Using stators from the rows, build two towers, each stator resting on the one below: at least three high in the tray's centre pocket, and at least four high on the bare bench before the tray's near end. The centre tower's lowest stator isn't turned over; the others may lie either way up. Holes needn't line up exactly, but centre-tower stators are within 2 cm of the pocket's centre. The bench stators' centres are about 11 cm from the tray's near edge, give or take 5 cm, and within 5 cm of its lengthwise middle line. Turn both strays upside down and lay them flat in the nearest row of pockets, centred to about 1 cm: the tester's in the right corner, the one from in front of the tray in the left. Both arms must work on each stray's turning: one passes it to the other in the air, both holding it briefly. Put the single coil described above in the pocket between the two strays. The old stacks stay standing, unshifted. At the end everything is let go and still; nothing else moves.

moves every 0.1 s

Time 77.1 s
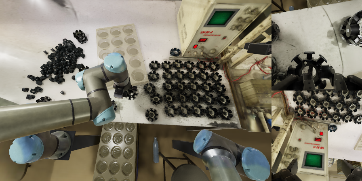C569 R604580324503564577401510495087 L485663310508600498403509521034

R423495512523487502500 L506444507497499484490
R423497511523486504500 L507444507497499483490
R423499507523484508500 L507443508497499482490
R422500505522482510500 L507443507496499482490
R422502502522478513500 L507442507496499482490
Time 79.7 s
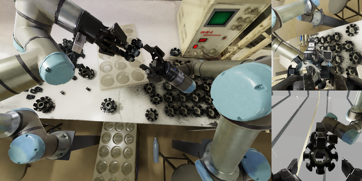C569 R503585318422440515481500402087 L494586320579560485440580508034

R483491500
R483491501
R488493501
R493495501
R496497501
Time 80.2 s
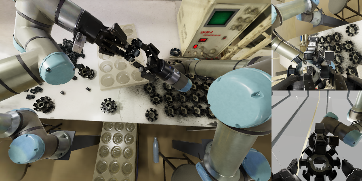C569 R497582319422440515481500402087 L494586320579560485440580508034

R495496501
R495496501
R495496501
R496496501
R495496501
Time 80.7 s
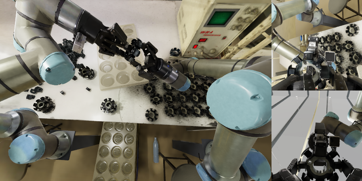C569 R495580319422440515481500402087 L494586320579560485440580508034

R497496501
R497497500
hold
hold
hold
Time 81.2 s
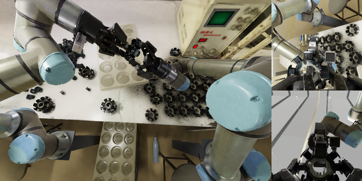C569 R494579319422440515481500402087 L494586320579560485440580508034

hold
R501499500500500500460
R501499500500500500460
R500499500500500500460
R500500500500500500460
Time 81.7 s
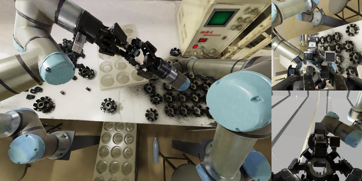C569 R494579319422440515481500402086 L494586320579560485441580508034

R500500500500500500460
hold
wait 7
L500501500500500500514
L499501500500500500507
L499501500500500500507
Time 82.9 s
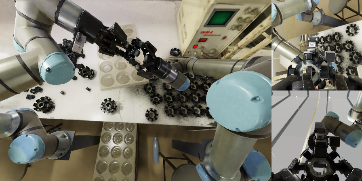C569 R494579319422440515481500402086 L494586320579560485440580508041

L499500500
R505504500 L494495501
R510507499 L489491502
R523515497495502497490 L478482504
R532521495491504493490 L471477505
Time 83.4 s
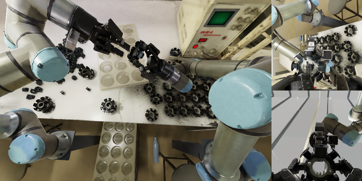C569 R499583318421442518480497402086 L489583321578560485440580508041

R540520494481509485490 L464487504500498502515
R541516494474512480490 L462501502499496504515
R541514493469514476490 L455521500497492509514
R540516494469513476490 L448532499496489511500
R529519497470513477490 L442541498496487514500
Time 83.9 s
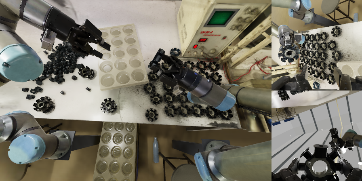C569 R517591316415485551456466417086 L469588322572569491431572498056

R516515498480509485490 L462527498498492508500
R508517500482508486490 L461528498497492509500
R506514500487505490490 L477516499498495505500
R493527502480508484490 L460527499497491509500
R480540508476510481490 L454532499497490510500
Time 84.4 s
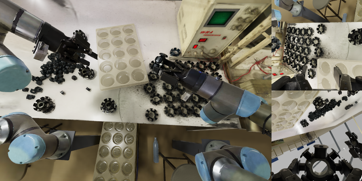C569 R519600317424522561437455437086 L452601322563578497423562486056

R463549511474511479490 L437545497496486514500
R456549515478510482490 L437544497496486514500
R450550516480509485490 L438544497496486515500
R450549515480508485490 L438544498495487514500
R450549515481508486490 L438544498495487514500
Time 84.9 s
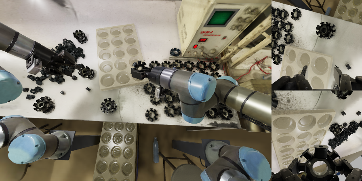C569 R499623324445562556417457465086 L423621321543590503416542465056

R449549515481508486490 L437544498495487514500
R450549515481508486490 L437544497496486515500
R450549514481508485490 L438544497496486514500
R450549514481508485490 L438544497496486514500
R450550514481508485490 L438544497495487514500
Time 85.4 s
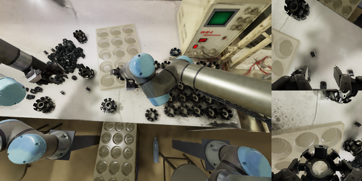C569 R476645331468587538405471488086 L394642321521598504419519445056

R450549515481509486490 L438544497495487514500
R450549514481509486490 L438544497496487514500
R450549514481508486490 L448547497497489512500
R451549514481508485490 L458551498497491510500
R461547511484506488490 L477551499498495505500
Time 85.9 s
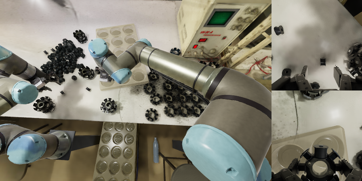C569 R454667339493599512401492507086 L370663320501600500428501431056

R470544508488505491490 L488550499499497503500
R485534503494502496490 L497537499
R492525501497501498490 L498527499
R499513498 L500512500
R499507499 L500505500
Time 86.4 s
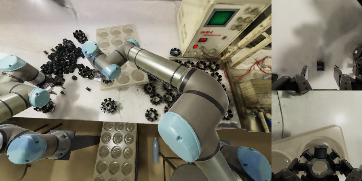C569 R448679341499600503401498511086 L368677320500600500429500430056

hold
hold
R500502499
R500502499
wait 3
R498504497 L500504499
R497508495501500500490 L500508498500499499500
R498508496 L500512497500498499500
R500506499 L500512497
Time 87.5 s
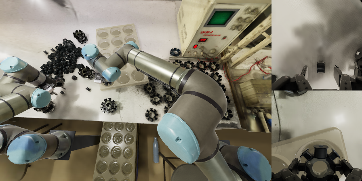C569 R447681339499600504401498511086 L368679320501600500430501429056

R500504500 L500510498
R500506501 L500508498
R500506500 L500506499
R500506500 L500506499
R501504500 L500507499
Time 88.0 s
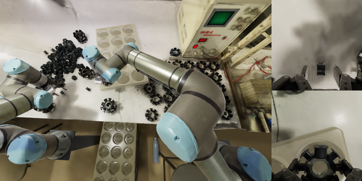C569 R447683339499600504401498511086 L368682319501600500430501429056

R501503500 L500507498
R501501500500500500514 L500507499
L500506499
R500499501 L500507499
R500498501 L500507498
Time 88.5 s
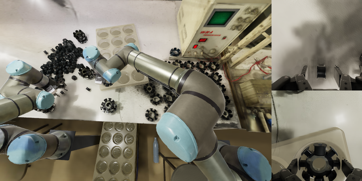C569 R447684339499600504401498511087 L369685319501600500430501429056

R500494501 L500505499499499500460
R500491500 L500502499499499500460
R500480500 L500500499500500500460
R500471500 L500500499500500500461
R507468503500500500460 L500500499500500500477
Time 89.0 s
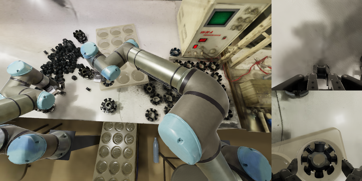C569 R448677339499600504401499511086 L369686319501600500430500428017

R514471506500499500460 L500500500500500500483
R525482513500498500460 L500499500500500500483
R531492516500498499475 L500497500500500500483
R540499521501498498490 L500491499
R546499524501498498500 L500485501
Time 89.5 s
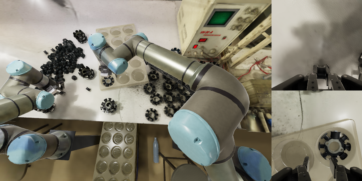C569 R461671345500600504400500508045 L368684319500600499431500428017

R551499526500497498500 L500470501
R551499527500497498500 L500457501
R551499527500497498500 L505446503
R551499527501497498500 L509444504
R551499527500497498500 L528459509
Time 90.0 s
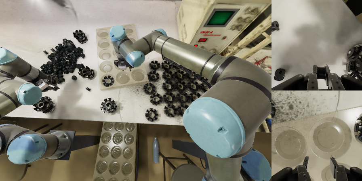C569 R485672357504600504400503503045 L371664320500600499431500428017

R551499526500497498500 L542474512
R551499527500497498500 L559491516
R551499526501497498500 L564495518
R551500527500497498500 L569499519
R551500526500497498500 L569499520
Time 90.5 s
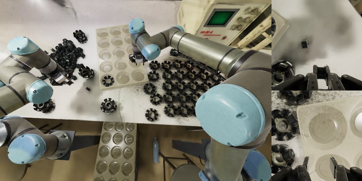C569 R509672369507600504400507498045 L398659326500600500431500428017

R551500527500497498500 L570499520
R551499526501497498500 L570500520
R551499527500497498500 L570499519
R551499526500497498500 L570500519
R552500526500497498500 L570499519
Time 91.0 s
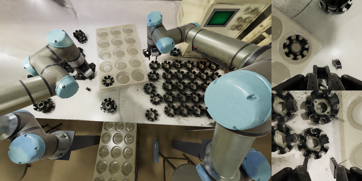C569 R532672380510599505401510493045 L431659334500600500431500428017

R552500526500497498500 L570500520
R551500527500497498500 L570500520
R551499527500497498500 L570500519
R551500527501497498500 L567501518
R551501527501497498500 L565501517
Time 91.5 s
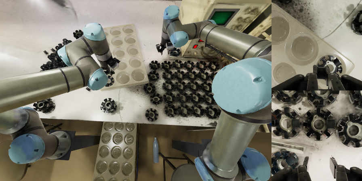C569 R556672392513599506402513488045 L463659342501600500431500428017

R545502524500498498500 L552516514
R540503521499498498500 L541529511
R529509515 L521542506
R522517511 L510543503
R511518506 L501535500
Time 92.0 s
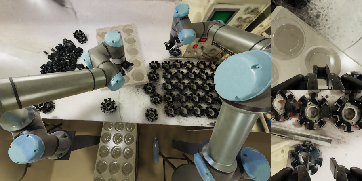C569 R571676399514599506402515486045 L476674346501600500431500428017

R506515502 L500525500
R501508500 L500511500
R500504500 L500505500
R500502500
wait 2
R501503502500499499500 L500505500
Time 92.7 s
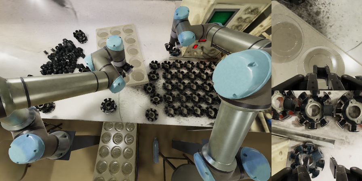C569 R572679400514599505402515486045 L476678346501600500431500428017

R501505504 L499509499
R502506506 L499512499500500501490
R501505506 L499513499
R501504504 L500511500
R501504503 L500508500
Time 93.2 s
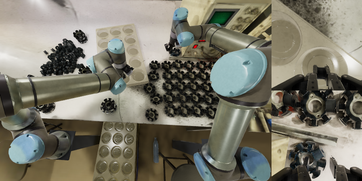C569 R572681401515599506402516485045 L476683346500600500431500428017

R501503501 L499506499
R501504501 L499506499
R501503501 L500505500
R501504500 L500504500
R501504500 L500502500500501500516
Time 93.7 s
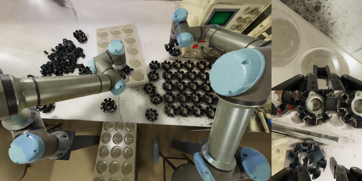C569 R573683402515599506402516485045 L476685346500600500431500428017

R501504500 L500500500500501500516
R501504500 L500500500500500500516
R501504500 L500499500500500500509
R501504500 L500497500
R501504500 L500495500
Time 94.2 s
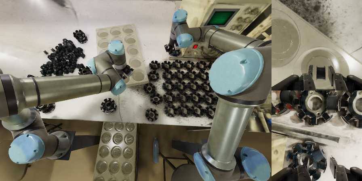C569 R573684402515599506402516485045 L476685345499600500430499428033

R502504500 L500489500
R502505500 L501484500
R501505500 L501476500
R501504500 L501472500
R500502500500500500460 L501467499501501498540
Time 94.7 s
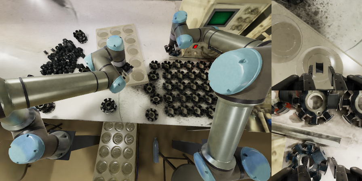C569 R573686402515599506402516485044 L476676345499600500430499429034

R500501499500500500460 L501465498501503497540
R500499499500500500460 L501461496502505495540
R500498499500500500465 L501459494502507493540
R500497499500500500465 L501458493503508492528
R499495499500500500465 L500458492503508492515
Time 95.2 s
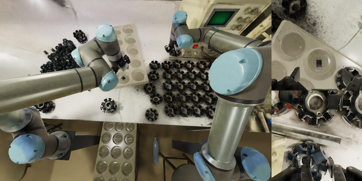C569 R573685402515599506402516485035 L476659343509600502424508435086

R499488500 L500459492503508492500
R499482500 L500458491502508492500
R497465499 L500459492502508492500
R495452496502499501490 L499458492503508492500
R485443482504498502490 L500458493503508492500
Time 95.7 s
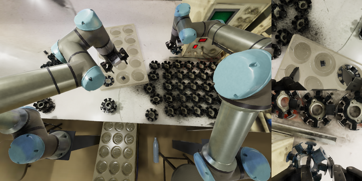C569 R572673400515599506402515485035 L476640339522597504418521446087

R477444468505498504490 L500458492503508492500
R468449455506498505490 L500459492503508492500
R467452453507497505490 L500457492503508491500
R465455450508497505490 L500457492503508492500
R465454450508497506490 L500457492503508492500
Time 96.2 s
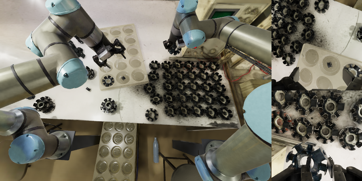C569 R558651380507598517402510482035 L476621335535594504416533458087

R464454450509496507490 L500457492503508492500
R464454451510495508490 L500458492502508492500
R463454452515494511490 L500457492502508492500
R462454453518493515490 L500458492503508492500
R460454454524490519490 L500457492503508491500
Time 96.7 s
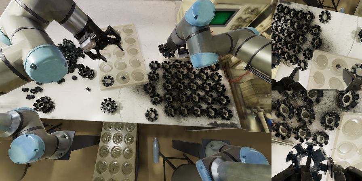C569 R540631358488592538403498474035 L476603332547588502416545470087

R459453455528488522490 L500457492503508492500
R460456459532486524490 L500457492503508492500
R462458462533485526490 L500458492503508492500
R465462466533485526490 L500458491503508491500
R467462467534486527490 L500458491503509492500
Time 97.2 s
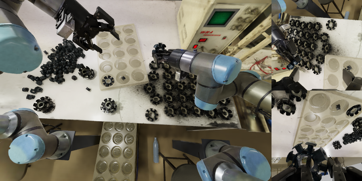C569 R522611341447550569416483448035 L477584328558581499420557482087

R468464468534486527490 L504459490504510490500
R469466468533486526490 L509462490504512489500
R480477478521490517490 L507476493503508492500
R478477477522490517490 L514487493503509491500
R475472474526488520490 L523496492504511488500
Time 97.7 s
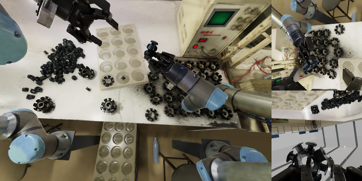C569 R510598329426497567434486426035 L481572324569572493428569497087

R467466466534485527490 L528502491504513486500
R469465466533485527490 L525509493504511489500
R471469469530487524490 L519512495503508493500
R475472472527488521490 L517511496502506495500
R483481480519492515490 L511508498501503497500
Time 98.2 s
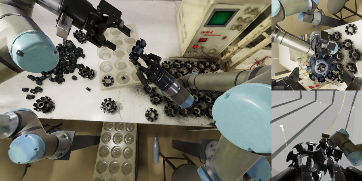C569 R497584315426442535453506412035 L491575321577562485439579510087

R489487487512494510490 L507506499501502498500
R495495495505498504490 L502503499
R498497498 L501501499
hold
hold
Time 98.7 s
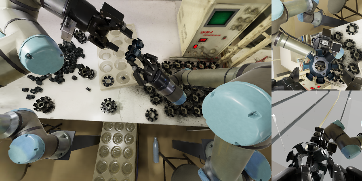C569 R495582313429435528456510411035 L492576321578561485440579512087

hold
L505504498
L511509497
L515513497
L515513497
L511509498
